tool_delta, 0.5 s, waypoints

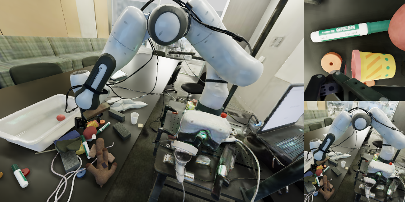R -297 541 497, 0 100 0, -58 0 -82, 84. Camera 563, 8 52 85, 99 -15 0

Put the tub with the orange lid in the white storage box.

R500500500500500499446
